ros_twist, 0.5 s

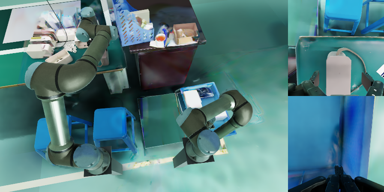R 214 -548 -601, -21 6 -98, -98 -8 20, 1. L 740 260 141, 0 0 -100, -6 100 1, 80. Camera -151 20 1089, 45 -3 -89, -11 -99 -2

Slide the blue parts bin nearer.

right_twist: {linear: {x: -0.027, y: 0.030, z: -0.026}, angular: {x: 0.00, y: 0.00, z: -0.02}}
right_gripper: {position: 0.001}
left_twist: {linear: {x: 0.000, y: 0.000, z: 0.000}, angular: {x: 0.00, y: 0.00, z: 0.00}}
left_gripper: {position: 0.081}
